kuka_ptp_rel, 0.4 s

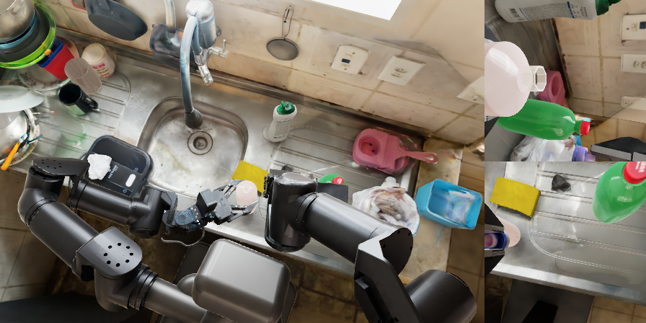R joints -154 -9 127 -124 81 -41 -35, 295 -27 278, -1 0 -100, -97 -26 1, 16. L joints -53 74 -109 -146 50 -10 39, 303 63 167, 73 -63 -26, -63 -77 8, 59. Camera 124 5 1201, 24 10 -96, 38 -93 -1

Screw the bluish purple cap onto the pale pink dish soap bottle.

R: GRIP(0.0)
L: PTP_REL {A1 -0.68, A2 -9.79, A3 0.93, A4 1.76, A5 0.40, A6 5.68, A7 4.93}
L: GRIP(19.1)
